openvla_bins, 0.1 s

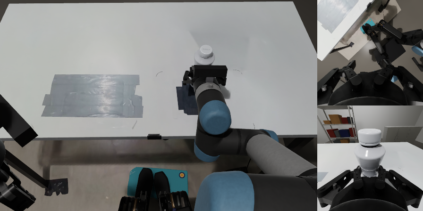R 145 -121 881, 1 -55 84, 100 1 0, 48. L -253 137 454, 0 56 83, 74 56 -38, 85. Camera 768, 0 -53 -85

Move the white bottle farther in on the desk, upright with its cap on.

128 128 128 128 128 128 25 128 128 128 128 128 128 255
